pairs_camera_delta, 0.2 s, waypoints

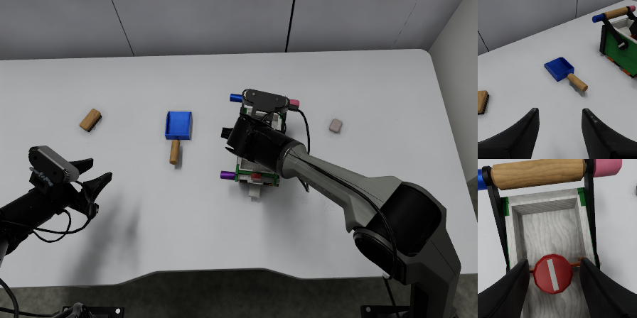R 47 -44 824, 12 -9 99, 97 23 -10, 48. L -276 24 748, 50 -42 76, 81 54 -24, 43. Camera 853, -1 -40 -92

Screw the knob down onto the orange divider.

R: position x=-1 y=-2 z=+0 rotation rx=+0.7 ry=-7.8 rz=-18.2 grip=+1 | L: position x=+0 y=+0 z=+0 rotation rx=+0.1 ry=+0.0 rz=+0.2 grip=-1
